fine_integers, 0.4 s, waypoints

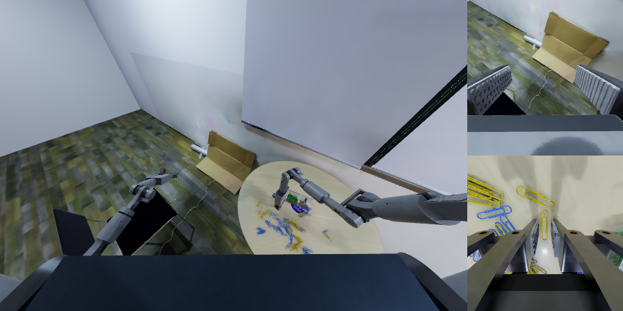R 450 -311 17, -7 -11 -99, 73 -68 2, 17. L 615 426 184, 76 -3 -65, -1 -100 3, 81. Base. Camera 59 -2 904, 71 0 -70, -1 -100 -1
44953,-31147,1742,28137,12231,-1646,1685,61493,42620,18415,28210,8,13068,8060,0,0,0

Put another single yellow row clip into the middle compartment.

44850,-31049,1637,28116,12337,-1673,681,61492,42621,18415,28210,7,13074,8060,0,0,-1
